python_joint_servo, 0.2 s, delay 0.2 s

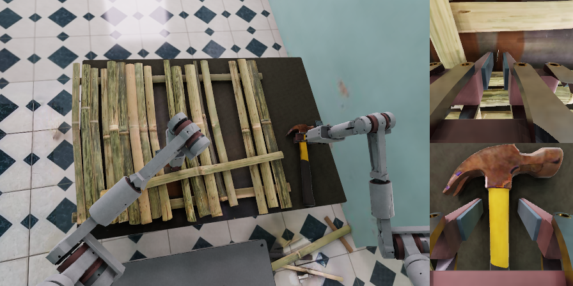R joints 128 -63 -101 -81 27 101 15, 552 -448 14, 24 -4 -97, -17 -99 0, 50. L joints -121 -107 140 -74 -14 106 -147, 508 40 24, 0 0 -100, 100 4 0, 14. Camera 256 90 873, 34 -21 -92, -15 -97 17
right.servo_j([2.230, -1.099, -1.755, -1.416, 0.471, 1.768, 0.256])
right.gripper.move(0.050)
left.servo_j([-2.116, -1.870, 2.451, -1.293, -0.249, 1.851, -2.572])
left.gripper.move(0.014)

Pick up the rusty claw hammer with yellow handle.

right.servo_j([2.231, -1.099, -1.754, -1.417, 0.468, 1.770, 0.257])
right.gripper.move(0.000)
left.servo_j([-2.111, -1.868, 2.455, -1.292, -0.245, 1.842, -2.580])
left.gripper.move(0.015)
